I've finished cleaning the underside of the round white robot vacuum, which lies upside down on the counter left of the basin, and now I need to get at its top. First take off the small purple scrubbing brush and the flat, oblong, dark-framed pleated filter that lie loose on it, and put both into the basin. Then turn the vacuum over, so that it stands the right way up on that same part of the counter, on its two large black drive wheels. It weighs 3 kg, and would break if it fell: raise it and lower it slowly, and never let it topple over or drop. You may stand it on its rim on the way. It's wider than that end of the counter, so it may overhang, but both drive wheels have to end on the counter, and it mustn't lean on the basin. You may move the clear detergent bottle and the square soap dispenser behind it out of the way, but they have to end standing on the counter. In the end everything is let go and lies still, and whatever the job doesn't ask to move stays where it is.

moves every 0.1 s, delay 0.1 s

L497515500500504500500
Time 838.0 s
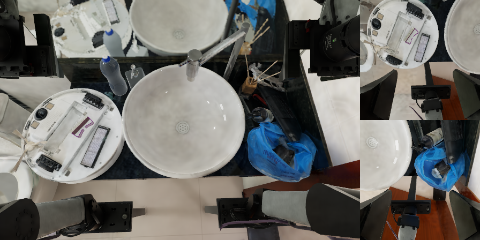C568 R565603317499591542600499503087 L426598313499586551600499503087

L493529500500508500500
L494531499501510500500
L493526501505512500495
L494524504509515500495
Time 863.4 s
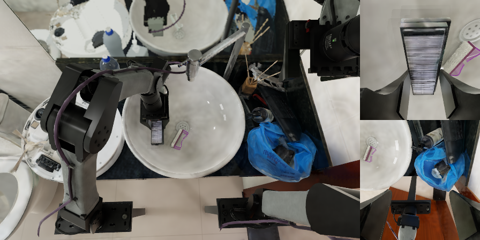C568 R565603317500591542600499503087 L480689318507600498600493505057

L506509513503500499500
L505509513503500499500
L504508511
L502505507
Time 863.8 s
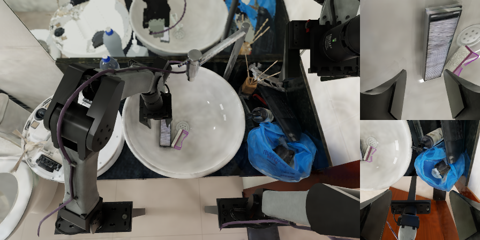C568 R565603317500591542600499503087 L481690320508600499600492505058

L501501504
L500500502
hold
hold
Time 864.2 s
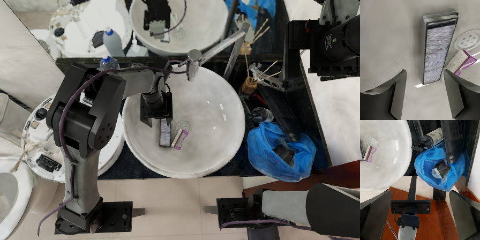C568 R565603317500591542600499503087 L481691322509600500600491505058

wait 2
R490501501501497500500 L496492498
R480502503502494500500 L492485496
R467504503503490500500 L486473491
R459504503505488500500 L482461486
R470499502506492500500 L482461487
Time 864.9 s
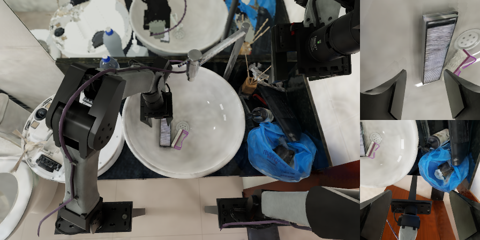C568 R558605317495591540599500512087 L481689322509600501600491505058

R470497501508492501500 L478461484500499501500
R468498501508492501500 L475465479499498503500
R462500499508490501500 L472466474498498504500
R459501498508489502500 L471464475499496505506
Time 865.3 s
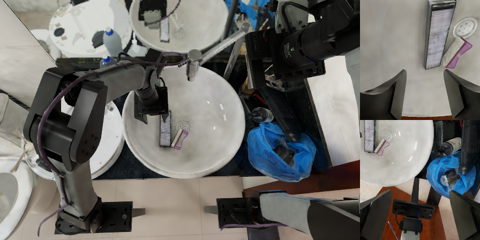C568 R546607317488590542597501525087 L478679320510599504599490507058

R460502498508490502500 L469464476500495505506
R459502497509490502500 L467466476500494506500
R471500500508493502500 L471475478499495506500
R472501499508493502500 L470478479500494507500
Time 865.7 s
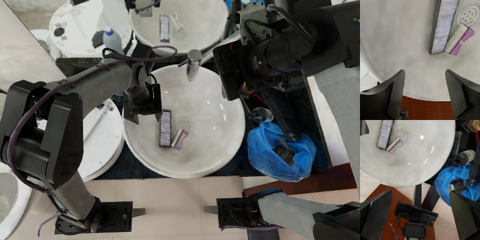C568 R531610313479588542591502542087 L472668317509599507599490511064

R470503499508493503500 L467480477500492508500
R461506496508489503500 L462477476501490508500
R470503498508493503500 L467479480501492507500
R471503499508493504493 L465483481501491506505
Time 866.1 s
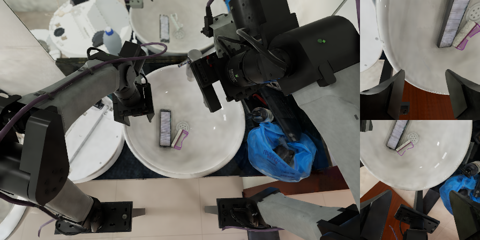C568 R522613311473587541585502552087 L466664314506599509598493517064

R469505499509493504493 L463488480500491506505
R462508496509490505495 L457489478500489507500
R470504499508493504500 L465489482501492506500
R470505500508493505494 L465490482502492506500
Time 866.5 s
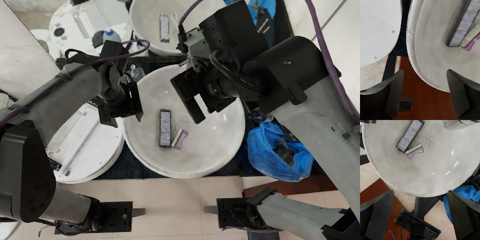C568 R512618308467586539578502562081 L458661312503599511596494526068

R468506500508492506495 L464493481502492505500
R462512496507490506500 L458494479502490506500
R470507498507493505500 L466494483501493505500
R467505502507493506500 L467495483502494505500
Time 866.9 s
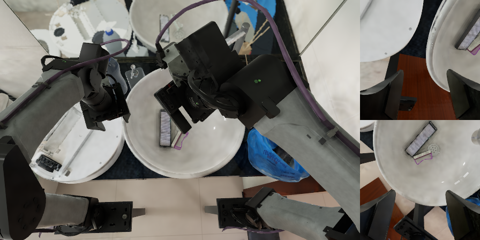C568 R501624304460584537570501572076 L447659309499599514592495538068

R462507504507493507500 L466497481502494505500
R456512503506491506500 L460499478502492506500
R464512504505494505500 L468497484503494506500
R463513508504495505494 L469499485503494506500
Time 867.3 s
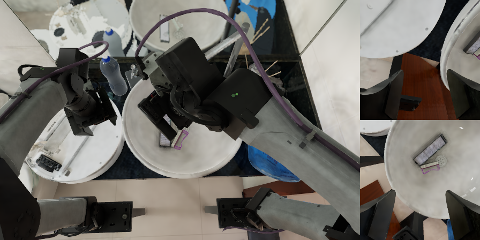C568 R493626303454581536563501578076 L440658305497599515589496545068

R460512511505495505494 L468500484504494506500
R453514512505494506500 L462501481504492506500
R462511510504495505500 L469500485504494506500
R463509514504496506500 L471500486504494506500
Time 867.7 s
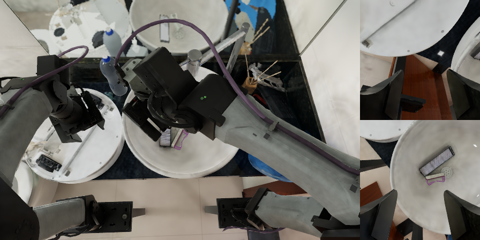C568 R482632304451580534558501582071 L431659301494599515584497554068

R460508518504496506500 L470502484504494507500
R453511520505496506500 L465503480504491507500
R459505517505496506500 L472502484504494507500
R458499519506496508500 L473502486504494507500
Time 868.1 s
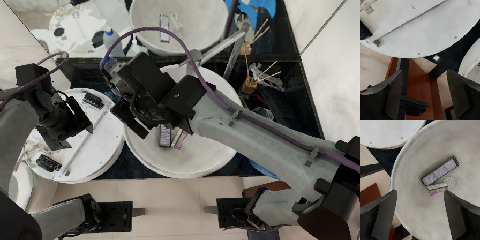C568 R474640308450581532556501583071 L424660297491598517579497562068

R456496523506496509500 L473504485504494507500
R449500526506496509500 L469505482504492507500
R458501519505495507500 L476503485503494507500
R459503518505495507500 L478502488503495507500
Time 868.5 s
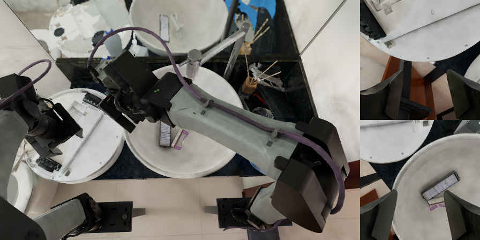C568 R463645314448578533554501584071 L416662293487597518572497570068

R457503519505494507500 L477503488503494508500
R450505524505494508500 L473505484503492508500
R458504518504494507500 L478503486502494507500
R460506517504495506500 L479503488502495507500
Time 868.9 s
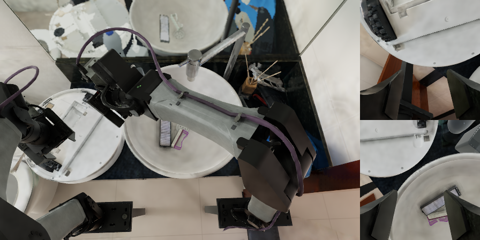C568 R454650320446577533553501585071 L411663290484597518566497575068

R459506518504495506500 L479503489502495508500
R452509523504494507500 L477505487502493508500
R461508518503495506500 L481504488502494507500
R464511518503495505500 L480503490502494508500
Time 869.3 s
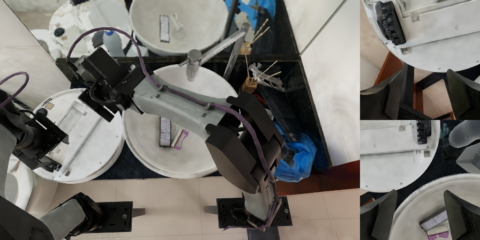C568 R445655325444576533551501586071 L406665288480596519561497580068

R464512520503495505500 L479504490502494508500
R459515526503495506500 L477505488501493508500
R468512519503495505500 L482504489501495507500
R472515518502496504500 L483504489500495507500
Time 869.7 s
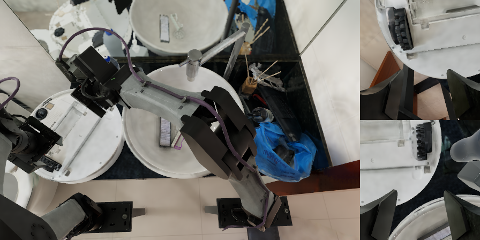C568 R438660330442575532550501587071 L402666287477595519555497583068

R474513517502496504500 L484505489500495506500
R472512520503496505500 L483506488499495506500
R478514516502496504500 L484506488499495506500
R482514514502496503500 L486507488499496505500
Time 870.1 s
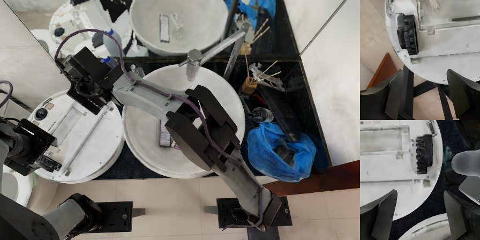C568 R432665334441574532548501588071 L399666286474594520551496586068

R484510513502497503500 L488507488498497505500
R485507513502497504500 L489506488498497505500
R487506511502497504500 L491506489498498504500
R488507511502497503500 L491506488498497504500
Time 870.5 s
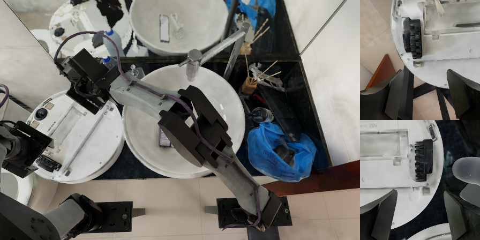C568 R429669337440574531547501588071 L396667284471594519548496588068

R488508511502498503500 L491506489498498504500
R488508511502498503500 L492506489498498504500
R490507509501498503500 L492505489498498504500
R491504508501498503500 L494505490498498504500
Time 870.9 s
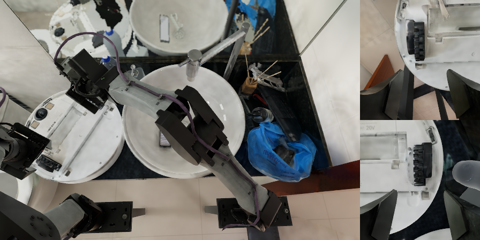C568 R428671338440574531547500589071 L395668284471594519546496589068

R492502508501498503500 L495505491497499504500
R493501507501498503500 L496505491497500503500
R493502506501498503500 L496504491497500503500
R494504505501498502500 L496504492497500503500
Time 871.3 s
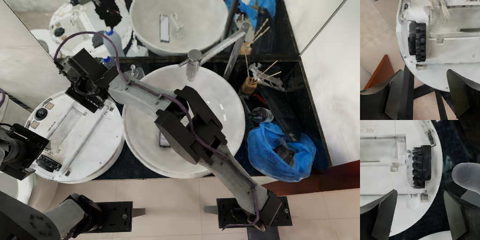C568 R427671339440573531547501589071 L394668283470594519546497589068

R494504505501498502500 L497502493498499503500
R495503504501498502500 L497501495499499503500
R496500503 L497499497
R496497503 L498498499
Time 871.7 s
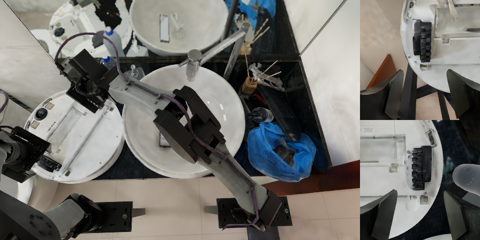C568 R426673339439573530545501589071 L394670281469594516545500589068

R497496502 L498496501
R498497501 L500497502
L500498501
hold
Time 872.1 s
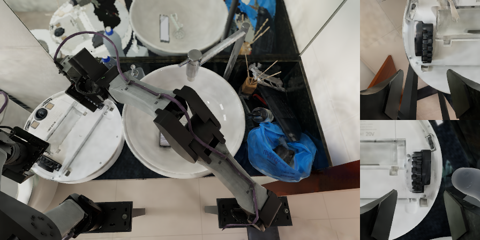C568 R425672340437572531545501589071 L393669281467593516545500589068

hold
hold
R497510501 L498510501
R493519503 L496519502
R490528505 L494528503
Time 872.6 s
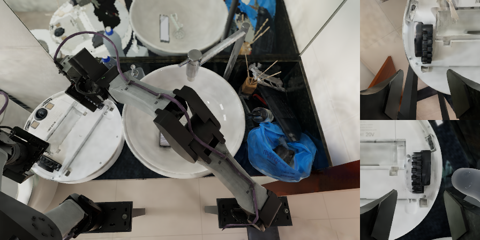C568 R425673340437572531545501589071 L393670281466593517545500589068

R491530504 L493531503
R492525502 L493527504
R492516502 L493521506
R491509503 L493517506
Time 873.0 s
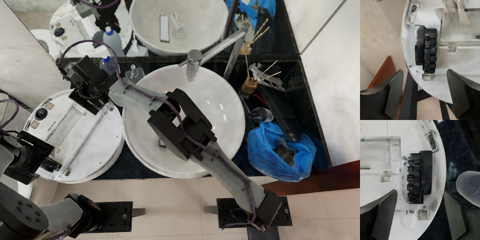C568 R423683341438573530545501589071 L392678281467593516544500590068

R491506503 L495516505
R493507502 L497516503
R495507500 L498513502
R496508499 L499513501
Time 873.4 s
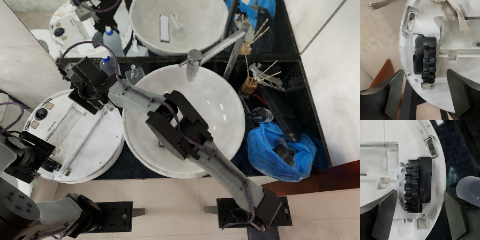C568 R421685343437572530545501589071 L391681282466592517544500590068

R496509499 L499513501
R496510500 L500515500
R497510499 L501513499
R499510498499501499460 L501510499499501498460
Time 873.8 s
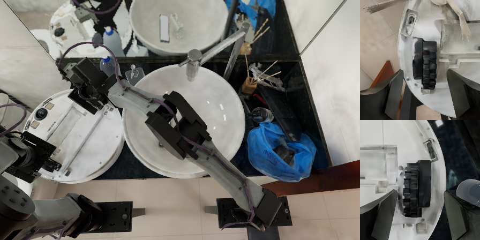C568 R420686344437571531545501590071 L390684283465592517544500590068

R501511497499501498460 L501508500499501498460
R502511497499501498460 L502507499499501497460
R503511498499501497464 L502507499499501497467
R503511499500502497464 L502507500499501497467
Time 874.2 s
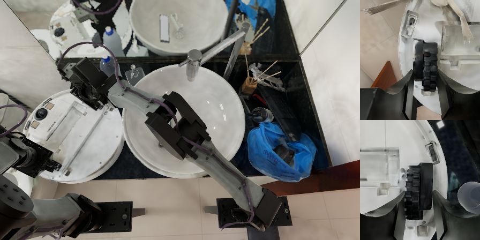C568 R419686344435570530544502590036 L389684283465592517545500590034

R503510498500502497464 L503507500499501497467
R503511498 L502507499499501497490
R502510498 L502507499499501497490
R503510498 L502507499499501497490
R503510498 L502507500499501497490
R503510498 L503507499499501497490
R503510498 L502507499499501497490
R503510498 L502507499499501497490
R503510498 L503507499499501497490
R503509498 L503507499499501497490
R503510498 L502507499499501497490
R503509498 L503507499499501497490
R503509498 L503507499499501497490
R503510498 L502507499499501497490
R509507495498508495490 L497505503499508497490
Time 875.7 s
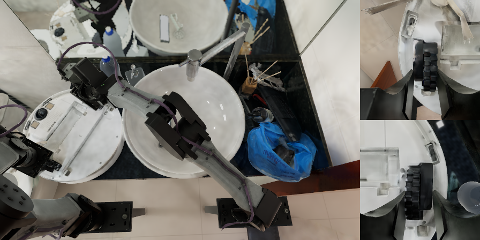C568 R419686344436570530544501590036 L389684283465592517545500590034

R515504492496516493490 L492502507499516497490
R521501488494522491490 L486499512499523497490
R528498484492527490490 L481497515498528498490
R500500500500500500490 L500500500500500500490
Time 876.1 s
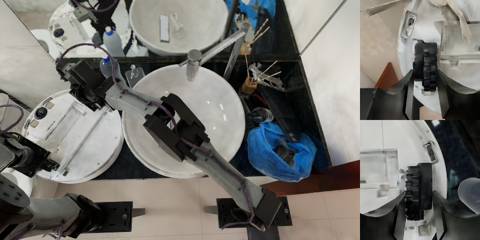C568 R419686343440571536551500586036 L387684283466592520549499587034

R500500500500500500490 L500500500500500500490
R499500501500497501490 L505500499501497500490
L504500498
L504501499
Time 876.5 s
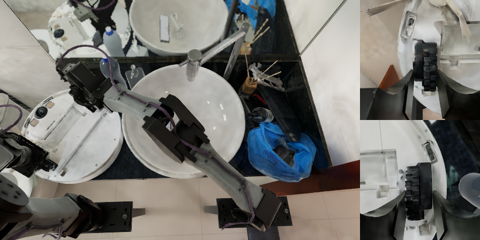C568 R420686343442572538554499584036 L386684283466592521551499586034

L504501499
R502500499499500499490 L502500500499500499490
R504500498498502498490 L500500501499502499490
R506499497497505497490 L498500502499505499490
R508499496496507496490 L496499503499507499490
R510499495495509495490 L495499505499510498490
R512498494494511494490 L495499507498513498490
R514498493493513493490 L493498508498515498490
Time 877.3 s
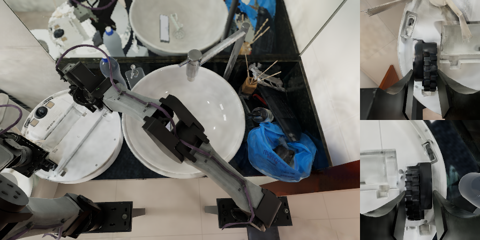C568 R420686343443573538555499583036 L386684284466592521552499586034

R514498493493513493490 L493498508498516498490
R515497493493513493490 L493498509498516498490
R515497493493512494490 L494498510498516498490
R516497493493512494490 L494498511498517498490
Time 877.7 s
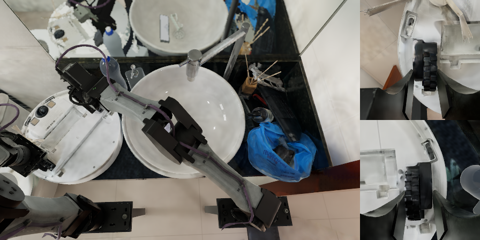C568 R421686341448576539559500580037 L384684284468592521556500583034

R517497492492512493490 L493498512499517498490
R519497491492513493490 L492498513499518498490
R520497490491514493490 L492498514499519498490
R522497489491516492490 L492498516500521498490
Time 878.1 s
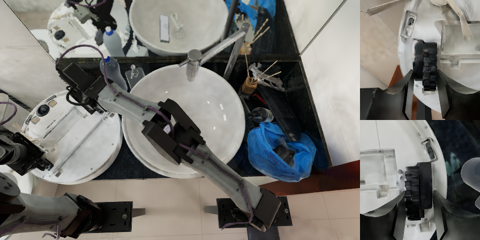C568 R422686340453579540564500577037 L383684285470593521560501580034

R524497487490517492490 L491498517500522498490
R525497485489519492490 L491498519501523498490
R526496484489520492490 L490498521501524498490
R527496482488522492490 L490498523502526498490
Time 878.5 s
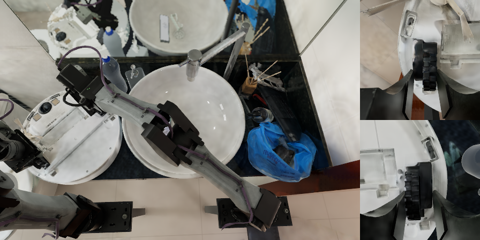C568 R424686338460582541571500571037 L380684287472593523568502573034

R528496480488523492490 L490498524502526498490
R529496477487525492490 L491498527502528497490
R529495475486526493490 L491498528503528497490
R529494472484528494490 L492498531503530497490
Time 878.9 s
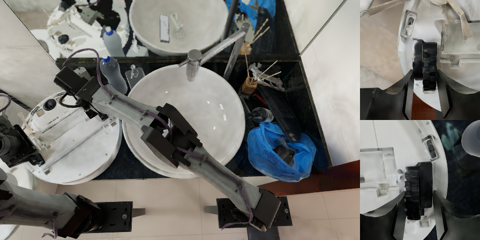C568 R427686334469586540580501560037 L376684290476594525579503561034

R529494470483529495490 L494498533503531497490
R528494467481530496490 L496498536503532497490
R528493465480531497490 L498499537504533497490
R527493461478531499490 L500499538504534497490
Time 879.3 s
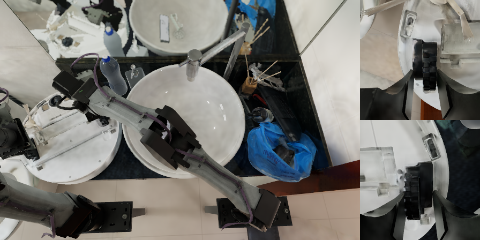C568 R431687330478589539590503543037 L372684296482594529589503545035

R526493457476532500490 L501499538503534496490
R523493452474532502490 L502499537503534496490
R519492450474532504490 L503499536503534497490
R515492448473532505490 L506500534503533497490
